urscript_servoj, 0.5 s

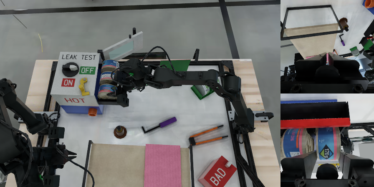R joints -14 122 99 -8 -12 -4, 120 140 195, 1 86 -51, -100 4 4, 42. L joints -58 81 85 -83 -35 -50, -171 243 272, 16 -57 -81, 98 -3 21, 0. Camera -304 9 1034, 43 0 -90, -1 -100 -1
servoj([-0.2381, 2.1297, 1.7280, -0.1430, -0.2114, -0.0723]) # right
rq_move(120) # right
servoj([-1.0121, 1.4106, 1.4919, -1.4461, -0.6062, -0.8653]) # left
rq_move(255) # left

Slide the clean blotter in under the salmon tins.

servoj([-0.2374, 2.1329, 1.7349, -0.1551, -0.2097, -0.0738]) # right
rq_move(72) # right
